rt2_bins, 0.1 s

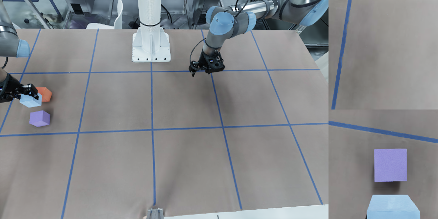R 448 -608 118, 0 0 -100, 14 -99 -1, 57. L 344 264 146, 0 0 -100, 15 -99 0, 87. Camera 855 -2 821, -41 7 -91, 6 100 5

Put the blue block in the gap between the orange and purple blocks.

0 130 127 126 128 128 129 206 128 128 128 128 128 128 0
